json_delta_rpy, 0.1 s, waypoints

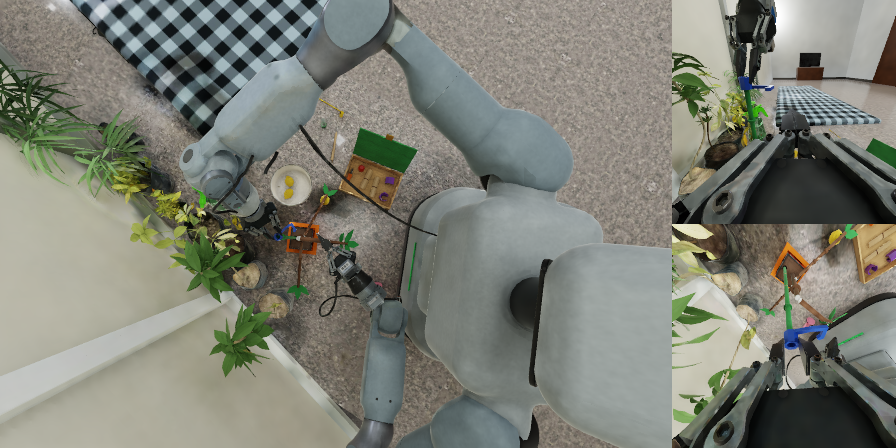R 452 -37 423, -31 37 -87, -76 -65 -1, 20. L 346 -55 383, 76 -64 0, -64 -76 1, 0. Camera 286 -44 1251, 2 -6 -100, -99 -15 -1

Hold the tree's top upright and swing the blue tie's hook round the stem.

{"right": {"position": {"x": 0.3, "y": -1.2, "z": -5.7}, "rotation": {"roll": 0.4, "pitch": 0.5, "yaw": -0.5}, "grip": 0.13}, "left": {"position": {"x": -0.7, "y": -1.1, "z": -0.6}, "rotation": {"roll": 0.5, "pitch": 0.2, "yaw": 0.2}}}
